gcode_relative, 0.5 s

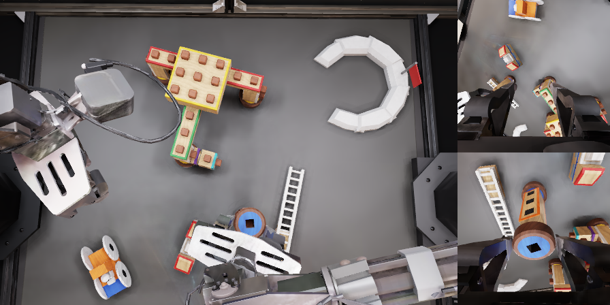R -37 -34 149, 24 -10 -97, 34 94 -2, 51. L 36 180 259, -19 -20 -96, 78 57 -27, 50. Camera 3 0 712, 14 0 -99, 0 -100 0

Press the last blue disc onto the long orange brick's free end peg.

T1 G91 G1 X0.3 Y0.8 Z-0.3 A0.0 B0.0 C0.0 S10.0
T2 G91 G1 X0.0 Y0.0 Z0.0 A0.0 B0.0 C0.0 S50.8
